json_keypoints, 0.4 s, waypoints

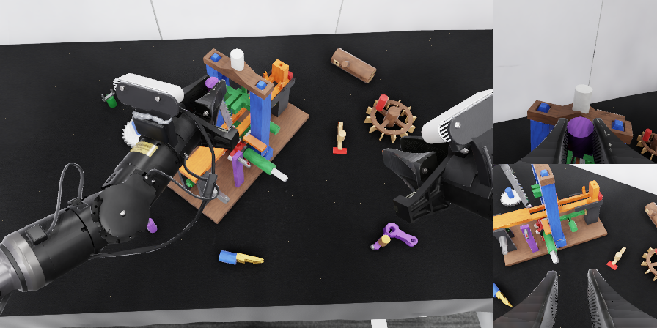R 221 -178 299, 68 42 -61, 51 -86 -2, 21. L 350 41 266, 87 -47 -16, -45 -88 12, 18. Camera 2 -3 704, 47 0 -88, -4 -100 -2
{"right": {"points": [140.0, -227.7, 372.1, 210.8, -159.9, 299.7, 231.8, -195.5, 298.8]}, "left": {"points": [246.0, 96.8, 284.4, 341.8, 24.0, 267.9, 359.0, 57.2, 263.6]}}

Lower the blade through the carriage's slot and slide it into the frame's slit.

{"right": {"points": [140.0, -227.8, 372.2, 210.5, -159.8, 299.8, 231.8, -195.7, 298.9]}, "left": {"points": [250.3, 98.2, 270.0, 353.6, 37.8, 256.3, 362.1, 55.9, 255.4]}}
